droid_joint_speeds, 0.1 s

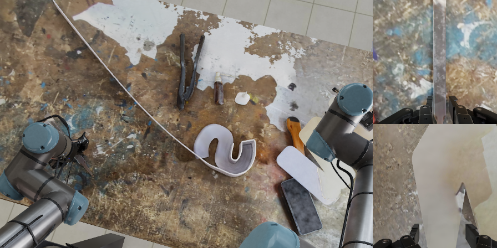R joints 72 -61 95 -143 -99 -78, 706 -438 114, 26 -25 -93, -80 48 -36, 70. L joints 74 -91 143 -141 -90 109, 357 337 22, 0 0 -100, 82 -58 0, 27. Camera 286 -52 1174, 23 6 -97, 26 -96 0

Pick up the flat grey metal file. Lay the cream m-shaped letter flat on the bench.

[0.00, 0.02, 0.00, -0.02, 0.00, 0.00, 0.20, 0.00, 0.01, 0.01, -0.02, 0.00, 0.00, 0.69]
